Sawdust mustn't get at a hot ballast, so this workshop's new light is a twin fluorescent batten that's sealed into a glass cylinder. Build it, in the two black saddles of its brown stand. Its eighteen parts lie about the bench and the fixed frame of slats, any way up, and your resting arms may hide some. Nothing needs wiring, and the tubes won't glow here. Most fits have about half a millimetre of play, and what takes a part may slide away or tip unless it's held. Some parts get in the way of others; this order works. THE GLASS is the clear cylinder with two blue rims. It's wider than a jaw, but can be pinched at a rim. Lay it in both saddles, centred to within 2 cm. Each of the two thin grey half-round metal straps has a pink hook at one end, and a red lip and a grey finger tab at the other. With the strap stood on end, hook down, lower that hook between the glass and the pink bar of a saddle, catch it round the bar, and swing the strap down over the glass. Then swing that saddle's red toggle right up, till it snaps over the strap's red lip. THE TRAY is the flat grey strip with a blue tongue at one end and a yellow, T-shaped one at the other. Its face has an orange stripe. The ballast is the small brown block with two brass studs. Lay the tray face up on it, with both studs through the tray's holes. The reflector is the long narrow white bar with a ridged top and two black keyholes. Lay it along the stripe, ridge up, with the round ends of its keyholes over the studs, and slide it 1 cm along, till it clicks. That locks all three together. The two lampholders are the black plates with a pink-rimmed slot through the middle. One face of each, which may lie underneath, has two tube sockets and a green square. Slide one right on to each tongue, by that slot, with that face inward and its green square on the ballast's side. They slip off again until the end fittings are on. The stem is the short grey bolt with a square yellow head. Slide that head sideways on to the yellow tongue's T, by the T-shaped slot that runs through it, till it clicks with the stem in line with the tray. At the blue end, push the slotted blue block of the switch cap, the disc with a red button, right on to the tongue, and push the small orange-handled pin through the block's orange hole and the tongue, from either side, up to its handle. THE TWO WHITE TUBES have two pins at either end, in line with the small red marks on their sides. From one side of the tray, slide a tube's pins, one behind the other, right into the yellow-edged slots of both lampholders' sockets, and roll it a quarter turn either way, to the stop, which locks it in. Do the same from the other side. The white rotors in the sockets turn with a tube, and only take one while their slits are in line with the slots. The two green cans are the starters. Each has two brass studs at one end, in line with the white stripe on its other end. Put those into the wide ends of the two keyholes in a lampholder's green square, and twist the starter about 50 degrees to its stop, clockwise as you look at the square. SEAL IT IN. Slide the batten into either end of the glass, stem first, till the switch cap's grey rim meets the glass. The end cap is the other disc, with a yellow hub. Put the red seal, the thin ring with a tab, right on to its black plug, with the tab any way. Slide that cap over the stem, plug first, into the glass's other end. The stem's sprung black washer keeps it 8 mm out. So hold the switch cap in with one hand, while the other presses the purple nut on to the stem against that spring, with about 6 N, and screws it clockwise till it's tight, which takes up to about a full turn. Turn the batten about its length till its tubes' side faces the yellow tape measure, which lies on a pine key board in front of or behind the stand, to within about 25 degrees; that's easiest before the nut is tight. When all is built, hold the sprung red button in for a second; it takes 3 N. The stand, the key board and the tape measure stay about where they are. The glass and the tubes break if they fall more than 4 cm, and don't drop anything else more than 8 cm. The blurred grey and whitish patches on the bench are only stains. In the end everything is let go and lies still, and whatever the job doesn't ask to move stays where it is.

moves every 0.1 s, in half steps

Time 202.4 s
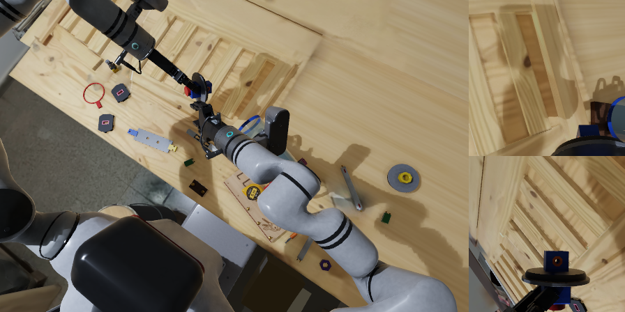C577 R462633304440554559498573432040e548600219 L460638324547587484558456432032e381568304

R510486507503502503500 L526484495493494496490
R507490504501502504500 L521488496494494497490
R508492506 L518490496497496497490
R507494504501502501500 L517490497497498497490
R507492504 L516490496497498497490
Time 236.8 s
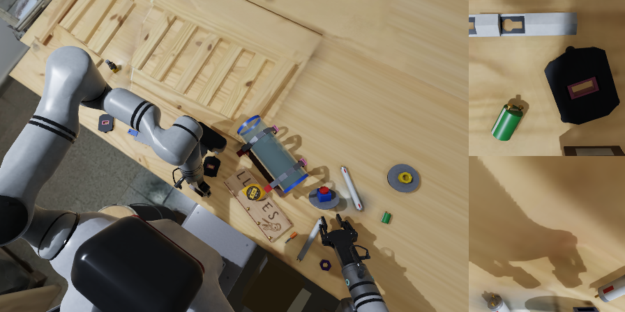C577 R549677241489567573401500485036e533609136 L453685263485596478580499441062e420595305

L499512499
L500512497
L499514496
L499514496
L497514497
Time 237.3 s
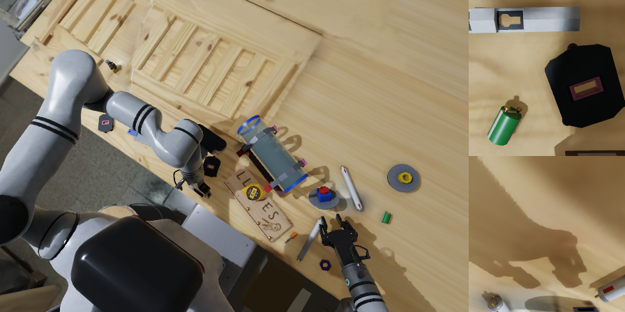C577 R549677241489567573401500485036e533609136 L452687262485596478580499441062e420597305

L501508499500500500460
L501504499500500500460
L500502500500500500460
L501502501501500499460
L501502501501500499460
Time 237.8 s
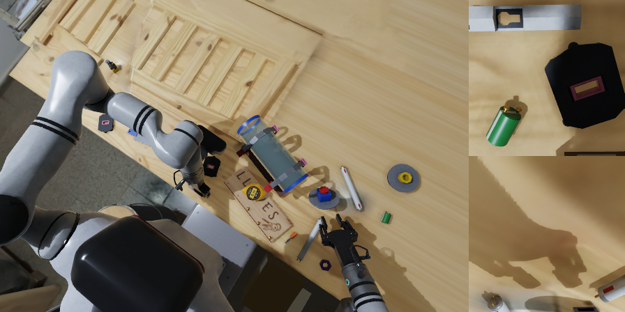C577 R549677241489567573401500485036e532609136 L452688262485597478580499441056e420597305

hold
hold
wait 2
R480472489507492504506 L503478500
R461444480514482509506 L504456499
R455436474517482511500 L527442482489504491490
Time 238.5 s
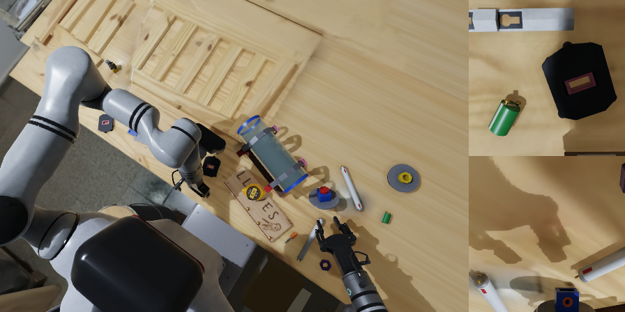C577 R544669239480561576403499476041e530608134 L454682261487596477580496440056e420594305

R455436471517482511500 L547438468480508486490
R455436471517482511500 L563436461476506481490
R455434474518482510500 L567436457475508477490
R455436474518484510500 L568436455475508477490
R455436474518484510500 L567436454475508477490
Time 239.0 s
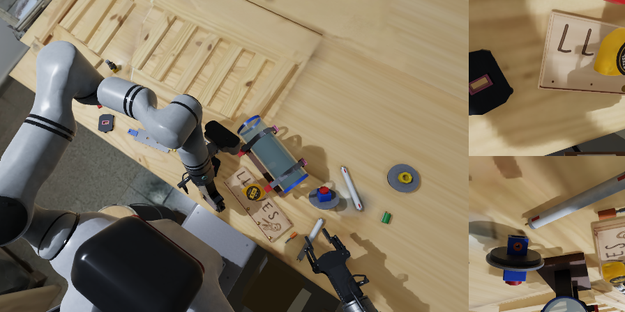C577 R532652231462546580409497459042e525606130 L470666250503590457571468437056e420593306

R455434474518482510500 L568436453476508476490e510520493
R455432474518482510500 L568434450475508474490e514524492
R455434474520482509500 L565436450475508474490
R456436473520484509500 L567436451476506476490
R458434474521484510500 L567434451478506474490
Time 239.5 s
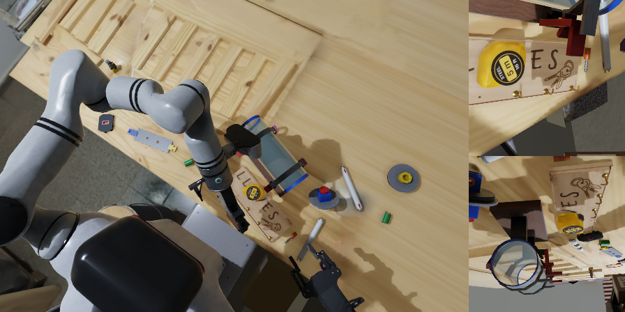C577 R520635225445528579417499444042e523605129 L489649238519576438555440443056e423597304

R456432476521484510500 L568434450478506472490
R455432474521484510500 L568434450478504472490
R454432473523484509500 L567434451478504472490
R475462486513492504500 L537460469486504483490
R494490497 L510488487
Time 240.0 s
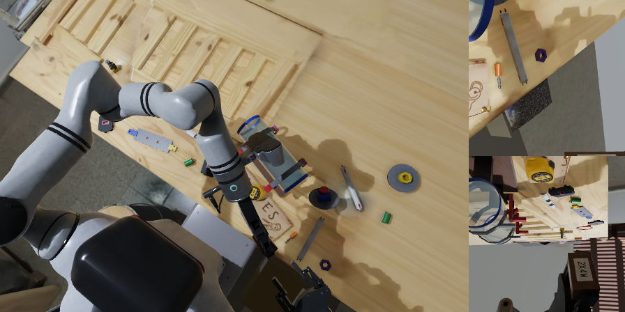C577 R511621219435512575424503435042e521606129 L503636229532561427539421452056e428601301

hold
hold
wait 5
R494528506
R491552511501498501500
R494540508
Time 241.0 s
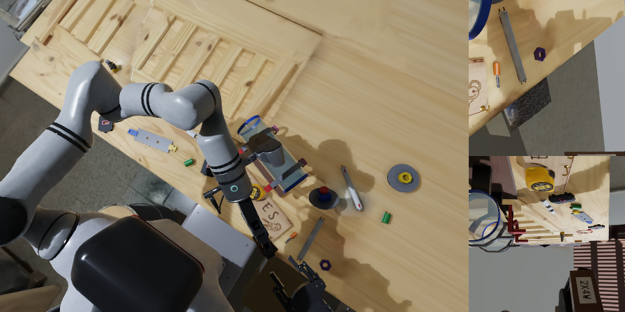C577 R510627221435512575424503435042e520610130 L503635229531560427539421452056e428601301

R490528513
R487530515
R490522513
R489510514
R486506517
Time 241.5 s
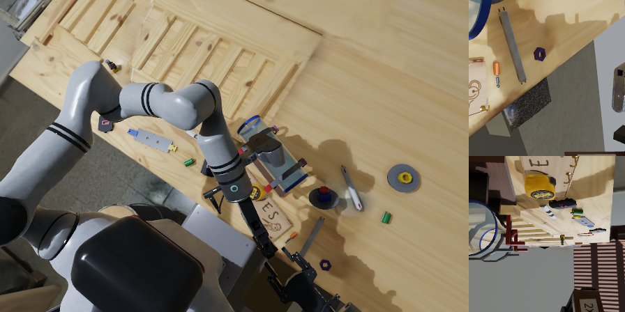C577 R507632224435511575425503434042e519614132 L503635229531560427539421452056e428601301

R486504514
R491502508
R493502507
R491502508
R490502510
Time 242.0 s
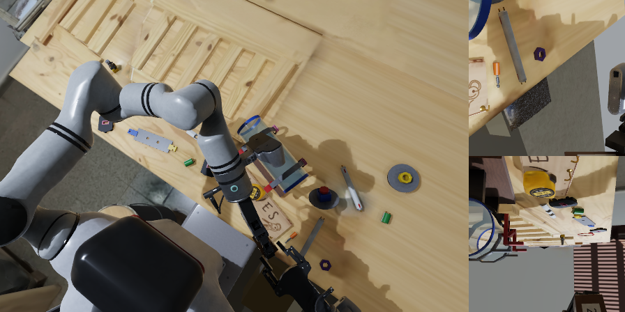C577 R505633227435511575425503434042e519615132 L503635229531560427539421452056e428601301

R490502510
R490502510
R494502506500500500460
R497500503500500500460
R499500501500500500471
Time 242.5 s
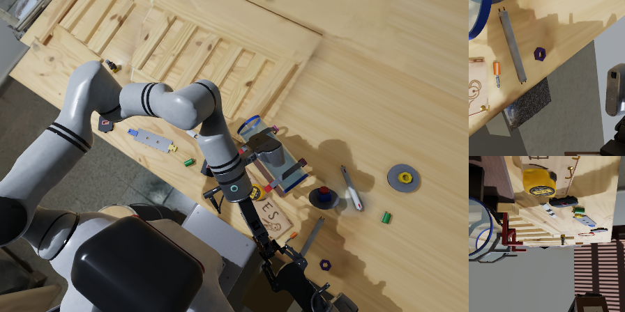C577 R504633228435511575424503435029e518616132 L503635229531560427539421452056e428601301

R499500499500500500471
R499500499501500501471
hold
hold
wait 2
L500500500500500500514
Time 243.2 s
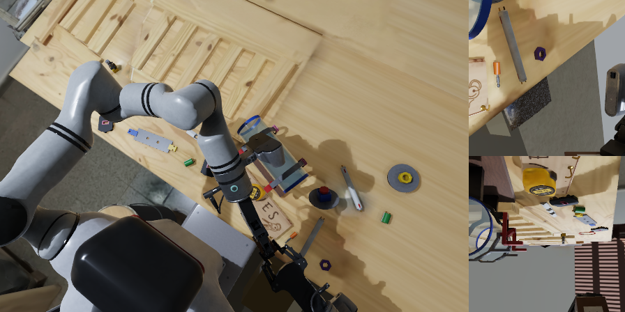C577 R504633228435511576424503435029e518616132 L503635229531560427539421452056e428601301

L500500500500500500510
L500500500500500500508
hold
hold
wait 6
L491484520
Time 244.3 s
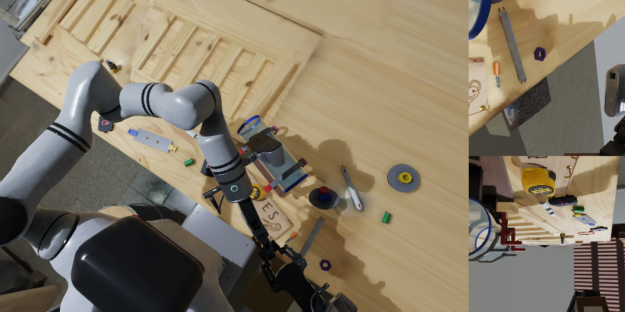C577 R504633228435510575424503435030e518616132 L503635229531560427539421452064e428601301

L484468538
L473474552506500500500
L461488555510502499500
L451504550516506496493
L447518546517508494493
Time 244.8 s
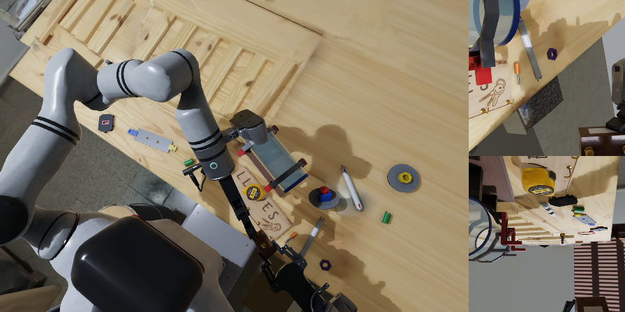C577 R504633228435510575424503435030e518616132 L493631240529565430534425444060e420596305

L443524545518510496500
L464518532513504499500
L466516531511504497500
L453520538516508496500
L444524546520510497500
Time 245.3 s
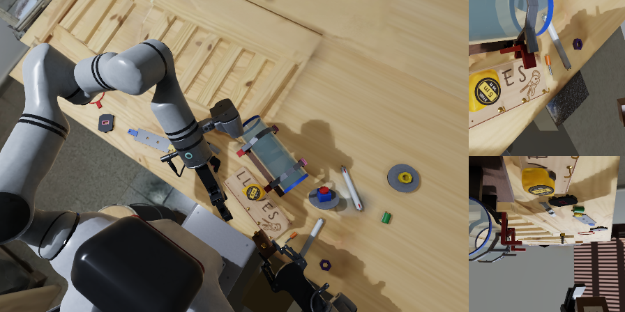C577 R504633228435510575424503435030e518616132 L480636249526574438526432431058e411595307

L464516532513506499500
L464516532513504499500e473506501
L453520538516510496500e465508501
L444526543517512497500
L466516531511504500500
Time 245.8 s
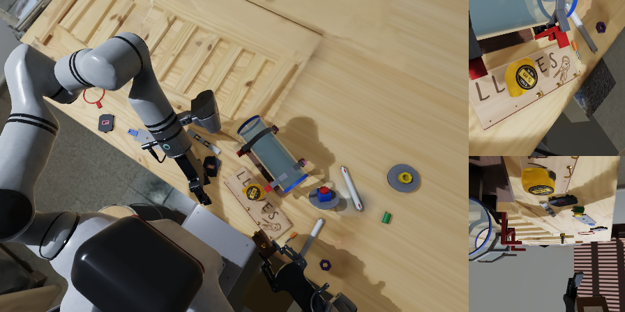C577 R504633228435510575424503435030e518616132 L469641258523581445518441421058e402595308

L464516532513504499500
L452520539517510497500
L443524545517512500500
L464516529511506500500
L463516531511506500500
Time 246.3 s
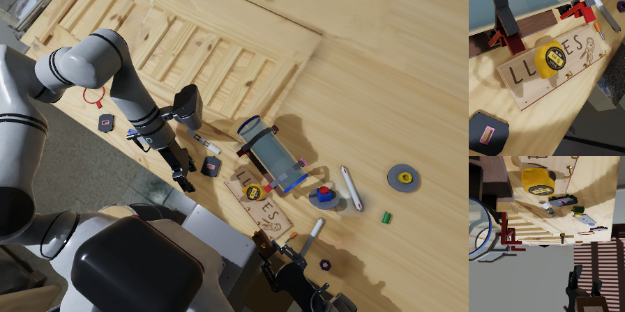C577 R504633228435510575424503435030e518616132 L458645266520586454510451413058e394594308

L450520538516512499500
L443524545517510500500
L463516531511506500500
L462516529511506500500
L452520536514512500500
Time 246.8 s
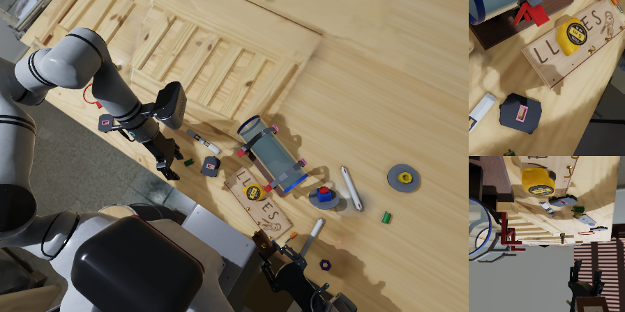C577 R504633228435510575424503435030e518616132 L448649273517591462501461408058e385594306

L442524543517512503500
L462516529511506503500
L462516529511506503500e475508488
L452520539514512500500e465510484
L443524542516512502500
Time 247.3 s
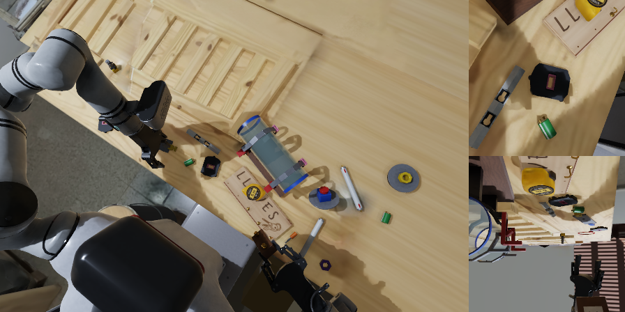C577 R504633228435510575424503435030e518616132 L435655284512596473489474404058e376595303

L460516528511506503500
L460516528511506503500
L450520538514512503500
L440522542516512504500
L460514528510506502500
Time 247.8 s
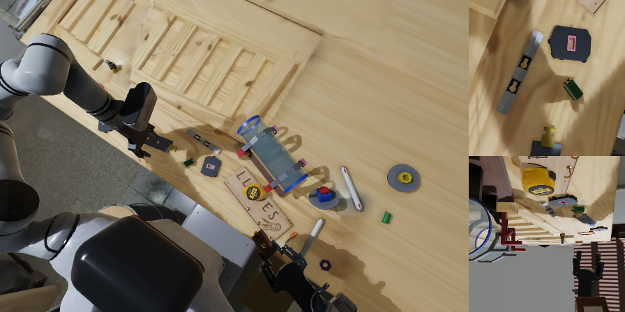C577 R504633228435510575424503435030e518616132 L424659291508598483480485403058e368594299

L460516528508506503500
L450520538513512504500
L446522539514512506500
L462516527511508503500
L469512522508506503500
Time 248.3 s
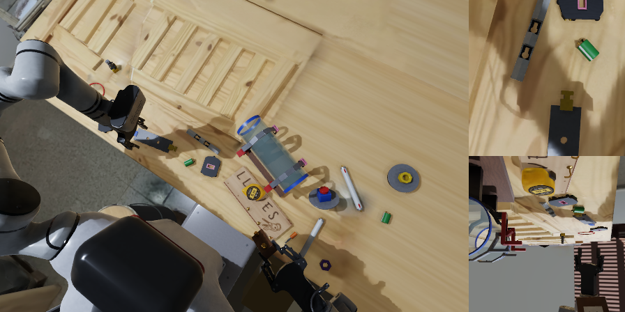C577 R504633228435510575424503435030e518616132 L412664300504600492470494405058e360594293

L469512522508506503500
L472510522507504501500
L476508518506504503500
L481508515506502503500
L484506513
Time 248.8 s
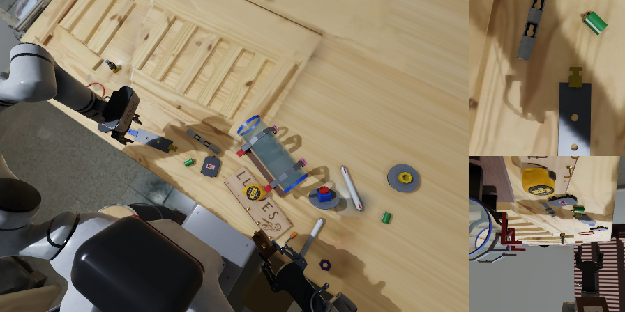C577 R504633228435510575424503435030e518616132 L407666304502600497465498406058e357594290

L486506508503502500500
L487504510504502501500
L487504510
L489504511504504501500
L490504507
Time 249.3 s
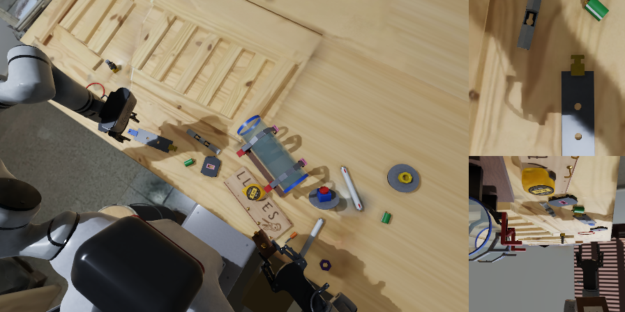C577 R504633228435510575424503435030e518616132 L404667306501600500462500407058e355594289

L496502504
hold
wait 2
L520520495
L541538485
L537526486
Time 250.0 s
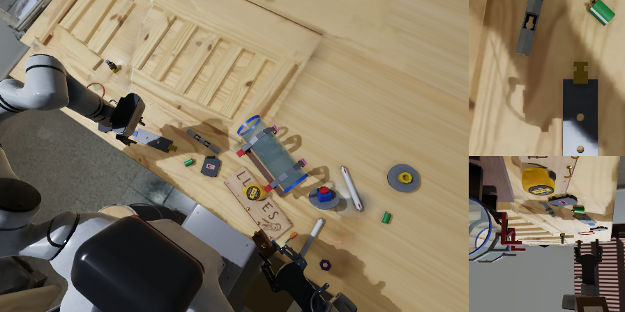C577 R504633228435510575424503435030e518616132 L408672305500600500463500407058e358598290

L537526489
L544540485
L535526485
L531522489
L531530489
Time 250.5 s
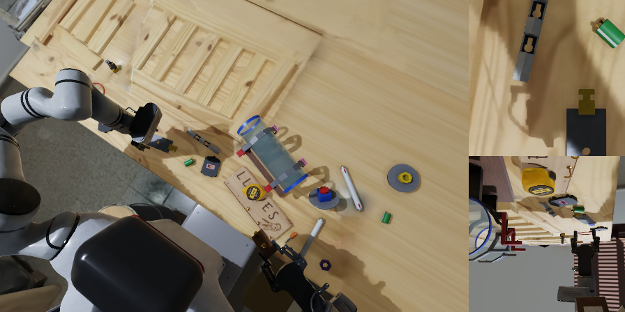C577 R504633228435510575424503435030e518616132 L416679302500600501463501407058e364604293

L534528486
L524524493
L516524496
L511520494
L510514496
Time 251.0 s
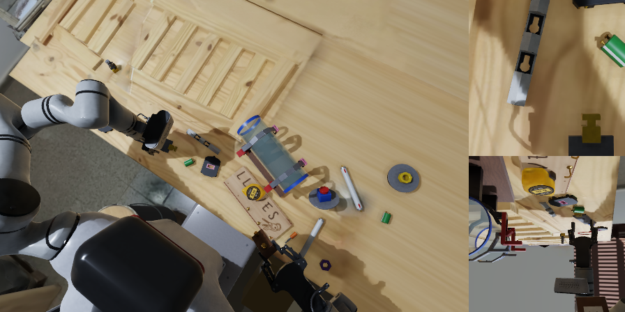C577 R504633228435510575424503435030e518616132 L420685300500600500462501407058e368609294

L504514499
L503514500
L501514499
L501514499
L499514499
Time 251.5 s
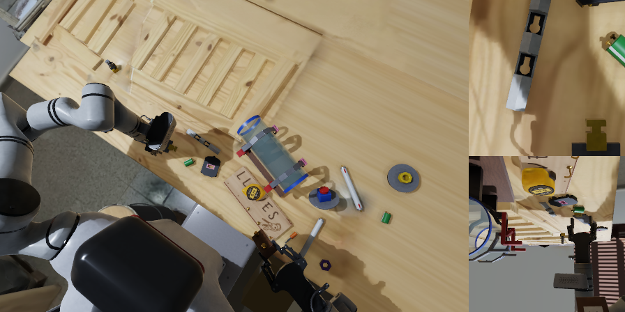C577 R504633228435510575424503435030e518616132 L421688300501600501462501407058e369611293

L499508499
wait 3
L501502499
L501504499
L500504500
L500504500
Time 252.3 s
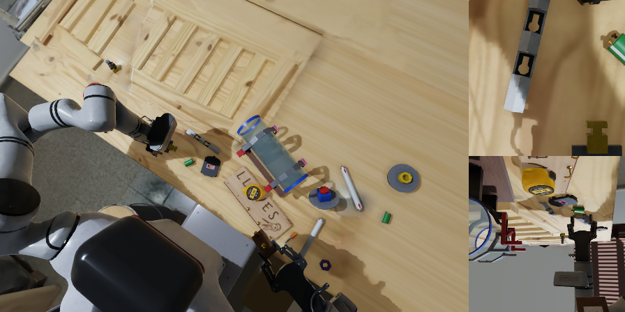C577 R504633228435510575424503435030e518616132 L421690300501600501462501407058e368612293

L500504500
L500504500
L500500500
hold
L500498500
L500496500
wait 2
L500498497500500500490
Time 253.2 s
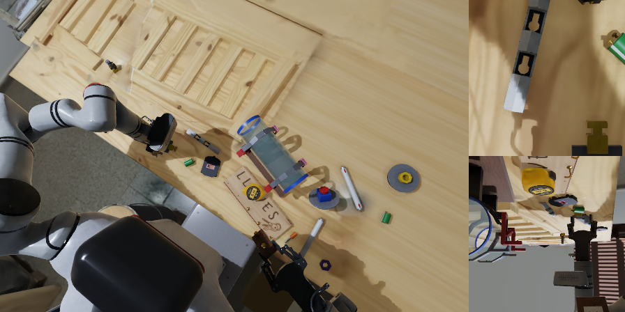C577 R504633228435510575424503435030e518616132 L421690300501600500463501407056e368612292

L500496497499500499490
L501498499499502499460
L500500500500500500460
L499500499500500500460
L499500499500500500460
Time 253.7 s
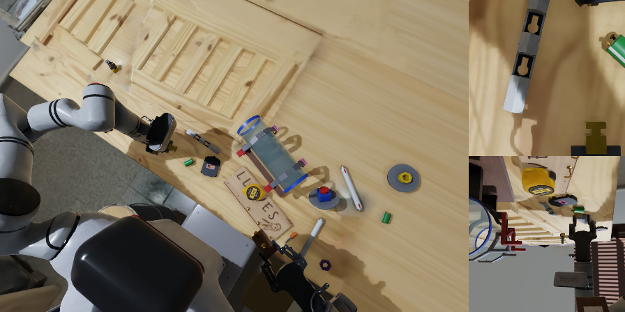C577 R504633228435510575424503435030e518616132 L421689300501600500462501407044e368611293

L500500500500500500460
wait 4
R496490518500500506490 L500478503
R491478537500502511490 L500456506501496499490
R487470544503502511490 L498452527510488493490
R487472544503502511490 L494462542514480489490
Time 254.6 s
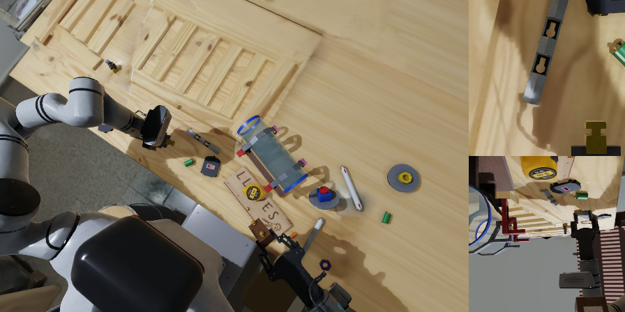C577 R502629234436507576424498436030e519618134 L421682302504600503467504406044e367608293

R487472544503502514490 L490468552516474487490
R487472544503502514490 L490470558517470486490
R487472544504502513490 L488470559520470486490
R487472544503502511490 L487470558520472486490
R487472544501502513490 L483472556519472485490
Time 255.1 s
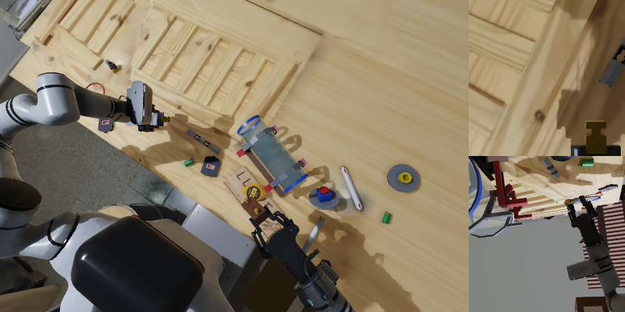C577 R499623245437498578423489437030e521622138 L419674317514597521494522403044e358605287

R487472544503502514490 L477470554519470482490e465510453
R487472544503500514490 L467470546517472480490e460512439
R487472544503500511490 L463474539514472477490
R487472544503500511490 L454474536513472479490
R487472544503500514490 L450472535514474477490
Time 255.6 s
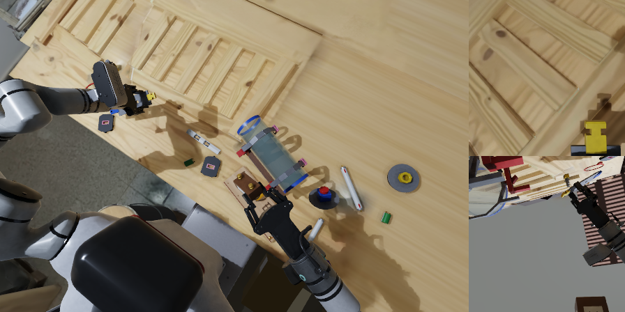C577 R496616257439489578424481438030e524627145 L412666330524588541524535410043e348607272

R487472544503500514490 L449472528513474476490
R485472542504500513490 L449476522512472475490
R485470542503500511490 L453476512510474473490
R485470542501500513490 L455476502510474470490
R485472542504500513490 L458478491510476470490
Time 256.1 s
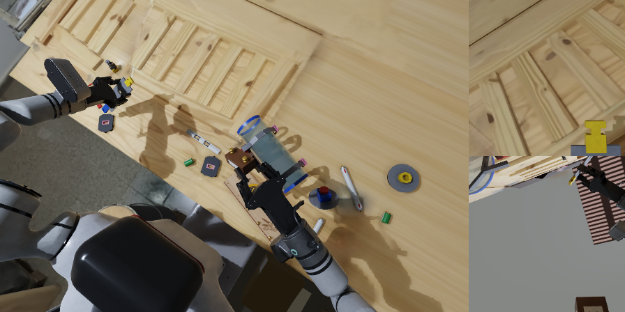C577 R493608269442479578427472438030e527632155 L399657336533574559554537424043e344611245

R487472544504500513490 L461480483510476470490
R488472545503500514490 L465478476510476468490
R487472544503500514490 L469476471509478466490
R487472544503500514490 L473474473509478466490
R487472544504500513490 L478474477509478466490e554526424
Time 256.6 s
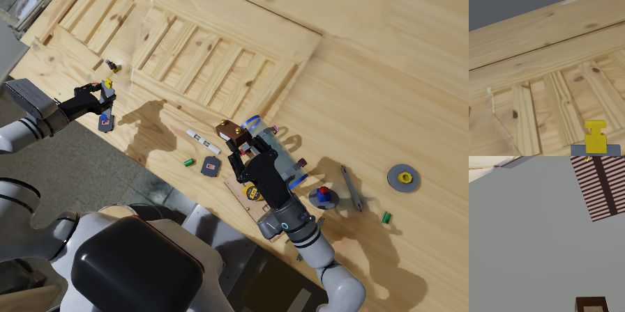C577 R490601281445470578431464437030e528637166 L391650330540557572575525439043e352616220

R487472544504498513490 L490472482509480463490e559530440
R485472542503498514490 L502470484509482463490
R485470542503498514490 L509466489509484463490
R485470542501498513490 L513464490509484463490
R487472544501498513490 L517464494507486462490
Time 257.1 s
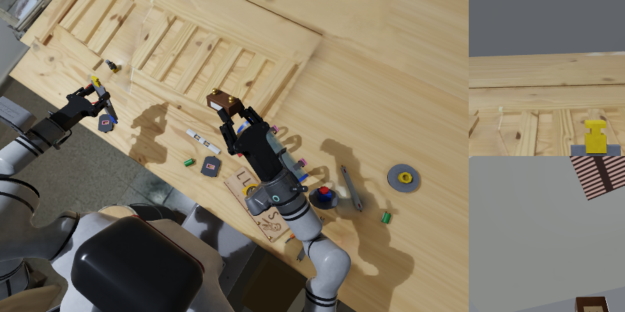C577 R488595291448463577436458436030e527640177 L392643327544539581587505451043e365622209

R485472542504498513490 L520462497507488462490
R485472542503498514490 L523460503509490463490
R485470542503498514490 L523460506509490463490
R487470544506498514490 L527458510509492460490e524506490
R487470544506498514490 L530456513509494460490e516502493
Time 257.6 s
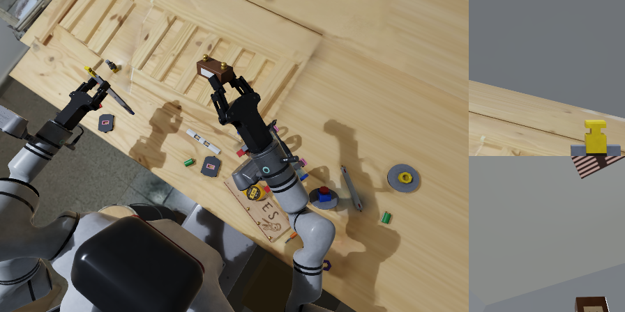C577 R485588303452455575441453434030e523642190 L400632328547517587588478457043e375627206

R484470541503496514490e494494551 L525456514507496462490
R484470541503496514490e498490549 L527452516507496462490
R485472542503496514490 L532448519507498462490
R485470542503496514490 L535446519510500462490e504510510
R484470541504496513490 L535444519510502462490e496508513
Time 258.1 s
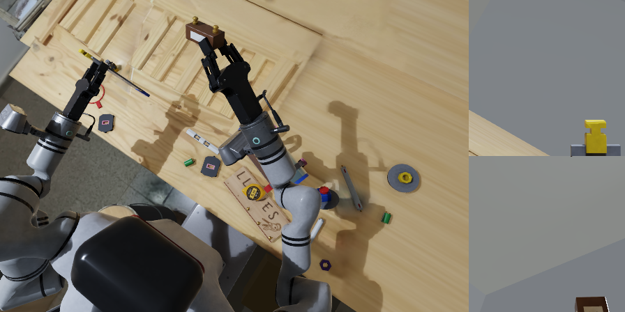C577 R482580315457447573450447432030e519640204 L408619332547492588574450456043e380631208

R483470539504496513490 L531446520506502460490
R488480523503496509490 L534442520507504462490
R490492504e513490510 L535436519510506462490
R500498500e523492500 L535434519510508462490e497520534
L534434517509508463490e493518535
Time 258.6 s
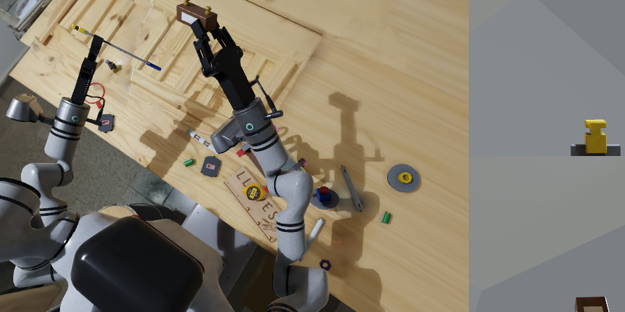C577 R480577319458443571454446430030e518638210 L416603338544470585552431449043e382636215

L521460510503506477490
L521456507506508477490
L525442512509510472490
Re517494500 L523454509506506477490e498512530
Re520492500 L520452506506506477490e495510530
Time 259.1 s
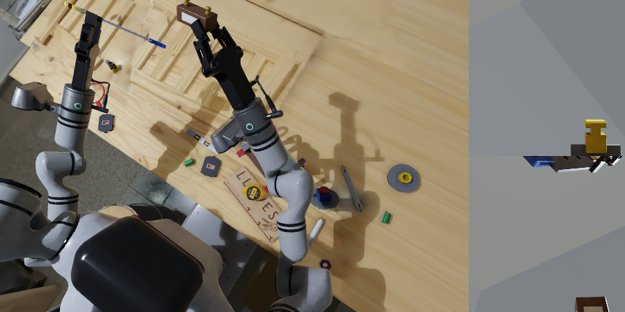C577 R479577319458443571453446430030e520638210 L422593340542458581535425443043e382640222

L525438506506512472490
L523448503507510479490
L521446502507510479490
L521436502507512473490
L521444499509512477490
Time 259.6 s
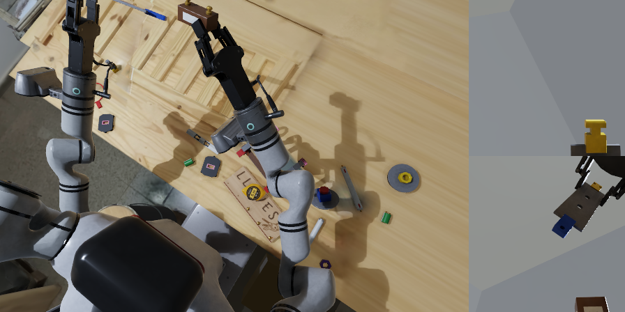C577 R480577319458444571454446430030e521637210 L427579342538446575513423437043e385644232

L521444499509512477490
Re516492502 L525438503509514472490
Re517492500 L521452499507512479490
L524458504509516477490
L528450512512518472490
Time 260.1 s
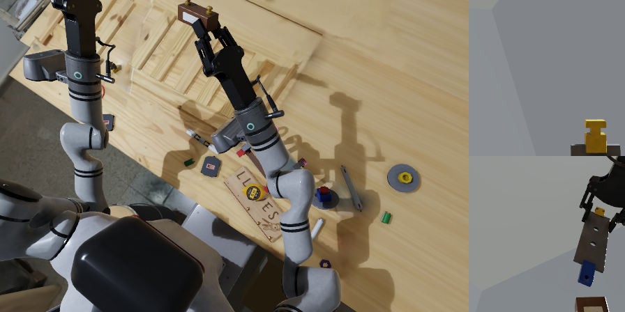C577 R480577319458444571454446430030e523636210 L433565343533431565488429431043e393647244

L542446509513524468490
L549452508513526468490
L559476506512522472490
L565492498510520476490
Re513492502 L551500498507518482490
